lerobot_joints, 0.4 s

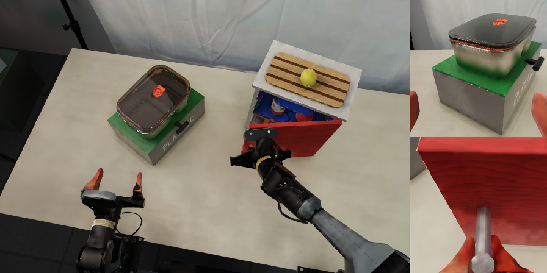R joints 53 90 -60 -37 31 55, 332 -52 181, 64 19 -74, 29 -96 0, 12. L joints 2 2 0 0 14 3, 184 306 194, 98 6 -18, 5 -100 -6, 99. Camera -19 33 970, 42 7 -90, 17 -99 0
{"right_j1.pos": 53.2, "right_j2.pos": 89.8, "right_j3.pos": -59.9, "right_j4.pos": -36.9, "right_j5.pos": 30.9, "right_j6.pos": 55.3, "right_grip.pos": 12, "left_j1.pos": 1.6, "left_j2.pos": 2.3, "left_j3.pos": -0.1, "left_j4.pos": 0.0, "left_j5.pos": 13.7, "left_j6.pos": 2.7, "left_grip.pos": 100}

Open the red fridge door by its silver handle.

{"right_j1.pos": 53.9, "right_j2.pos": 86.5, "right_j3.pos": -56.3, "right_j4.pos": -36.3, "right_j5.pos": 30.7, "right_j6.pos": 54.9, "right_grip.pos": 8, "left_j1.pos": 1.6, "left_j2.pos": 2.3, "left_j3.pos": -0.1, "left_j4.pos": 0.0, "left_j5.pos": 13.7, "left_j6.pos": 2.7, "left_grip.pos": 100}
